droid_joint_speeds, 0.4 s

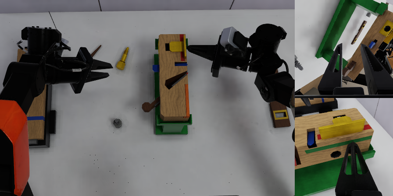R joints 15 122 -71 -37 56 -16, 450 -60 144, 29 94 -16, 95 -30 0, 0. L joints -7 110 -85 29 -49 -57, 398 155 131, 24 -78 -57, 47 -42 77, 26. Camera 75 57 913, 30 0 -95, -2 -100 0

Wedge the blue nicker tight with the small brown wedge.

[0.00, 0.00, 0.00, 0.00, 0.00, 0.00, 1.00, 0.07, -0.07, 0.27, -0.31, 0.14, 0.61, 0.71]
